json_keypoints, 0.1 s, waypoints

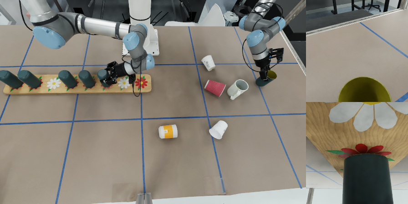R 356 -235 96, -1 -91 -42, 100 -1 0, 68. L 370 808 83, 38 64 -67, 86 -51 0, 88. Camera 856 3 810, -41 7 -91, 6 100 5
{"right": {"points": [356.7, -126.1, 145.4, 312.0, -234.9, 95.5, 400.3, -235.5, 95.6]}, "left": {"points": [324.9, 730.7, 162.4, 416.7, 780.3, 82.4, 324.2, 835.2, 82.6]}}

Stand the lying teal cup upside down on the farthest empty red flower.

{"right": {"points": [356.2, -127.7, 137.5, 331.3, -236.9, 88.3, 378.7, -237.4, 88.3]}, "left": {"points": [332.7, 738.1, 153.7, 423.7, 788.2, 73.1, 330.4, 841.8, 72.8]}}
